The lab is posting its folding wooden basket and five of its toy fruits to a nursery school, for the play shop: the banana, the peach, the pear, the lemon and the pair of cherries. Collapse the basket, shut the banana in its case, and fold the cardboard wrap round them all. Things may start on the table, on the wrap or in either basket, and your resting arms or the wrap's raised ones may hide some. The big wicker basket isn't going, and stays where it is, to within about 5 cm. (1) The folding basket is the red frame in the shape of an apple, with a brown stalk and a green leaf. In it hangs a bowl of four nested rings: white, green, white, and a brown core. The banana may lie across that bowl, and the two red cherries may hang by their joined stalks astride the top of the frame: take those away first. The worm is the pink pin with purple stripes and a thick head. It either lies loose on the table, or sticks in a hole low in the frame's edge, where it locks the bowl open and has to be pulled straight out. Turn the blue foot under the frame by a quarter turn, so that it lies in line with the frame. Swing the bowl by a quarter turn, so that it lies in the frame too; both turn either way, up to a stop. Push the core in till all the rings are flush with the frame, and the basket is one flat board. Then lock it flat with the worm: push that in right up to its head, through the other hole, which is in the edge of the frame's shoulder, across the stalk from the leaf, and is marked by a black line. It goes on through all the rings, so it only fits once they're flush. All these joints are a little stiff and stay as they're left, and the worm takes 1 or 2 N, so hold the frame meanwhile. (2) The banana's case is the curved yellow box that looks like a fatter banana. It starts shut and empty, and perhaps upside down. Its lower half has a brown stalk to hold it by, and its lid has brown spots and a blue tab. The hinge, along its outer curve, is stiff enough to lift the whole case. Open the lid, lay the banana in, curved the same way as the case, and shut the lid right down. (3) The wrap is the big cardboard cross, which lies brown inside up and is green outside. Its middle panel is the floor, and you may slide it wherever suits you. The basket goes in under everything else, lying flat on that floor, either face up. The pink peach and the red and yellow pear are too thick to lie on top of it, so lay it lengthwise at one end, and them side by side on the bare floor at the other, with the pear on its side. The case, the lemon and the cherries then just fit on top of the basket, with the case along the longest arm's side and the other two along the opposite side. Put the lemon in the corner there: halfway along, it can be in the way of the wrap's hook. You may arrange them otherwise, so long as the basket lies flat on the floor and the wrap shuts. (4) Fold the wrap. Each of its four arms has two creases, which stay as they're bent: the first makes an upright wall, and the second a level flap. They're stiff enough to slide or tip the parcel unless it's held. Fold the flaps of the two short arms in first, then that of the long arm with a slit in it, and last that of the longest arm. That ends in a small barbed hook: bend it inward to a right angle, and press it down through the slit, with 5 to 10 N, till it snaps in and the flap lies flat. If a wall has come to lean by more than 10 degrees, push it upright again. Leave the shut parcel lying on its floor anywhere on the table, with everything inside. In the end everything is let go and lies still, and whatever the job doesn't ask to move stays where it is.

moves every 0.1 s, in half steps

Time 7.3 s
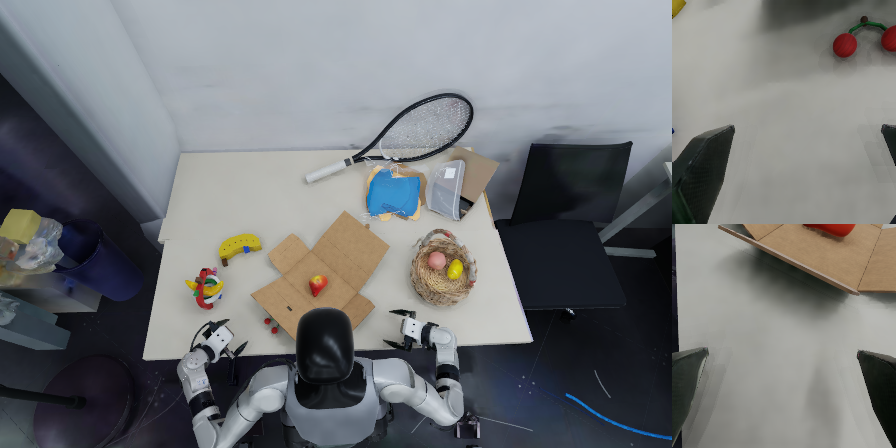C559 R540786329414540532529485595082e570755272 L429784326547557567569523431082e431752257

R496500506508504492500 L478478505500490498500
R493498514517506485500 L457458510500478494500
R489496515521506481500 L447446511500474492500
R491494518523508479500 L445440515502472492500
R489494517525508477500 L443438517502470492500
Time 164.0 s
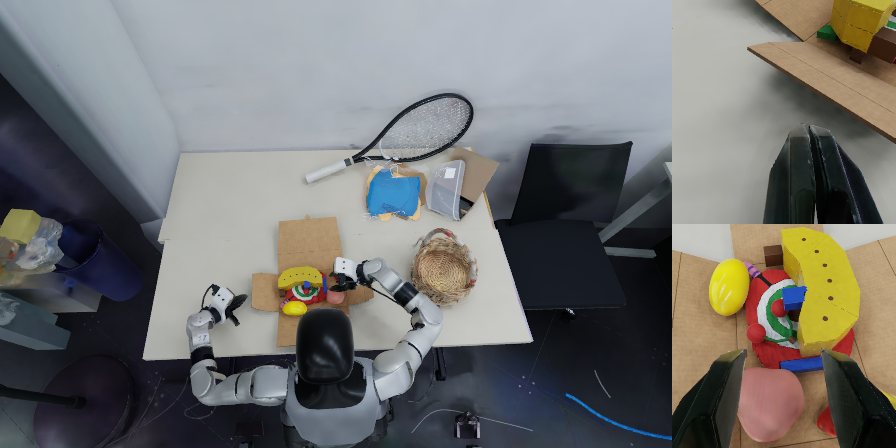C559 R499770359418557503508506599037e563740321 L431785354559547565574501432000e424751284

R571480516515516523486
R573486512513516521492
R548482509509510517500
R549490511507512514486
R561502512505516510486
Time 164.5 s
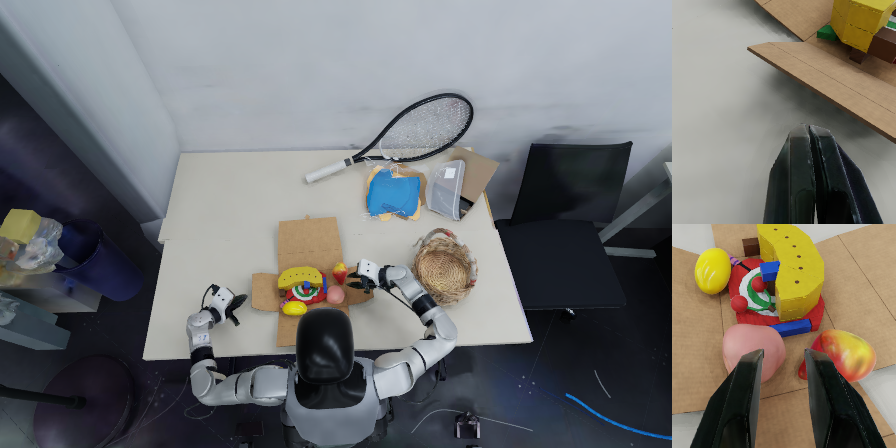C559 R512771360413548515518503598018e570742312 L431785354559547565574501432000e424751284

R579512513505522510492
R553500511508516508500
R551508513506516504492
R557522513504520500492
R567534512502524498500
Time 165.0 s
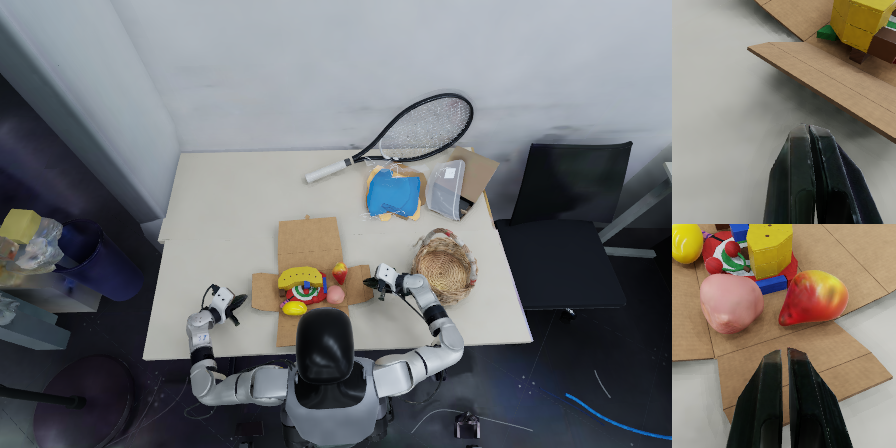C559 R525777361415546526531504595001e574743306 L431785354559547565574501432000e424751284

R553522511504518496500
R541522512504516494500
R533524512502514492500
R529528512502514492500
R521524509500512492500
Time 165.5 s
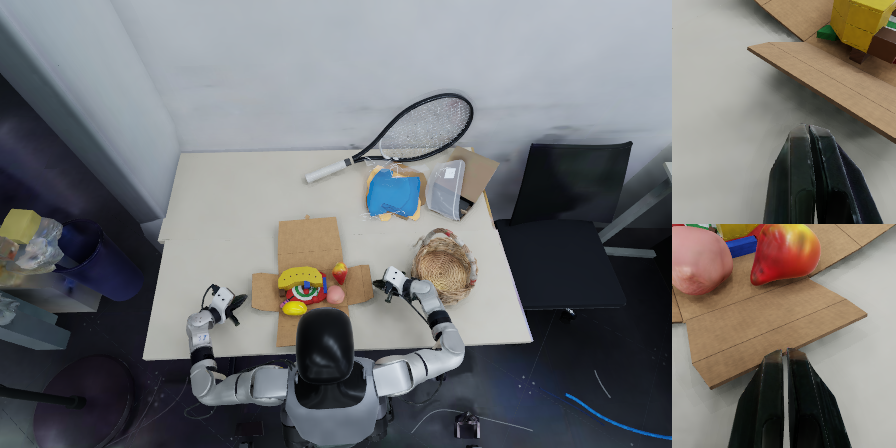C559 R532783363420549535541501591001e574745304 L431785354559547565574501432000e424751284

R520522505500510494500
R516518501500508496500
R516518501500508496500
R514516503500506496500
R514516503498506496500
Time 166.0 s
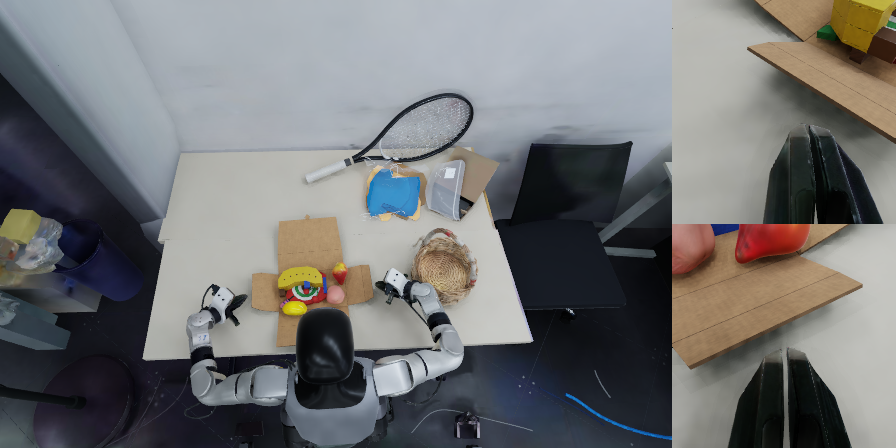C559 R534787364424552539546500589001e574746303 L431785354559547565574501432000e424751284

R516514503498506496500
R512506503
R508504502
R504500500
R504500500
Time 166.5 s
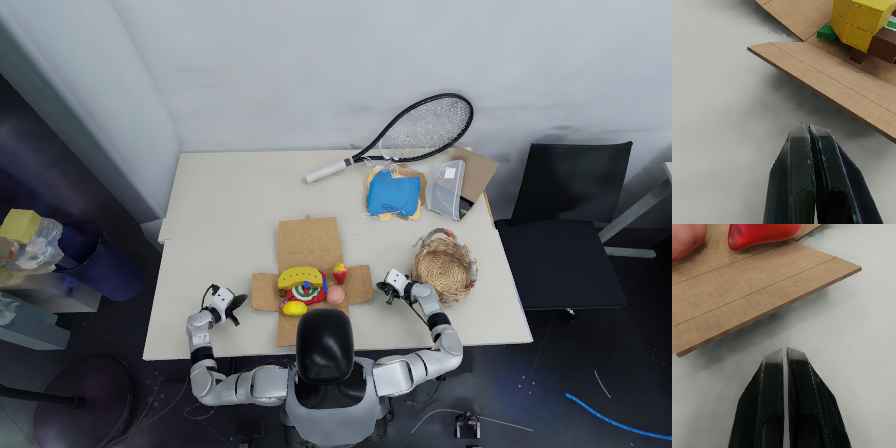C559 R535789364425553540547501588001e573747303 L431785354559547565574501432000e424751284

R504498500
R504498500
R504498500
R504498500
hold
hold
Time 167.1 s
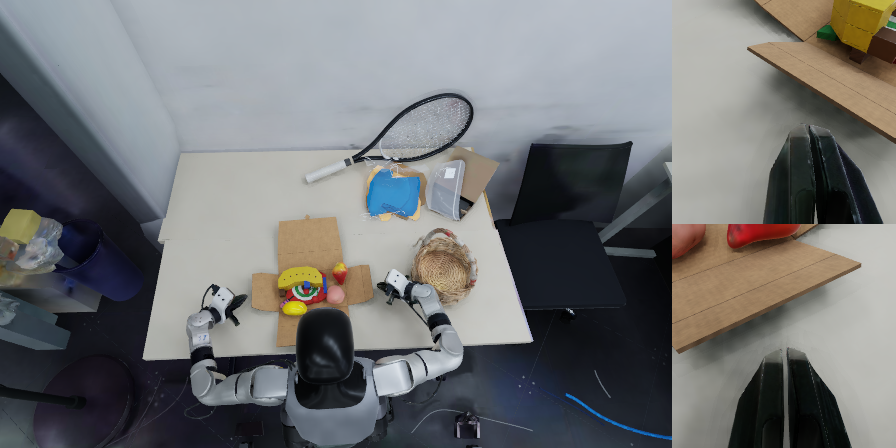C559 R536789364425553540547501588001e574746303 L431785354559547565574501432000e424750284

hold
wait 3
R491470514496504496505 L515470489496512506514
R481442525490508491505 L529438478493524512507
R468434530487512489505 L551434479491534514517
R462442526484514491505 L567450488491536512513
